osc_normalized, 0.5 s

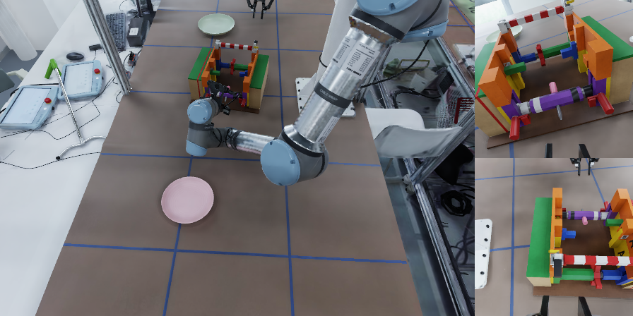R 337 -228 292, 8 51 -85, 98 -18 -1, 35. L 497 198 134, -12 -77 -63, -93 31 -20, 31. Camera 377 1112 1026, 3 -58 -82, -100 -4 0

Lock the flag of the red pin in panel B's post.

[0.000, 0.000, 0.000, 0.000, 0.000, 0.000, 0.22, 0.026, 0.011, -0.004, -0.034, -0.046, -0.002, 0.28]
